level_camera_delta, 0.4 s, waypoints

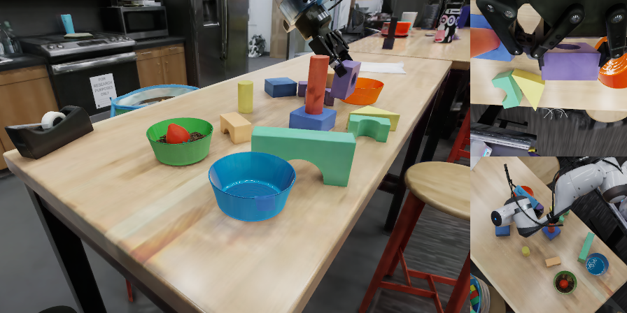R 263 157 706, 58 73 -37, 55 -1 84, 71. Camera 262, -1 48 88, 100 1 0

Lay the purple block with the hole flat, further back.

R460456501526481550460
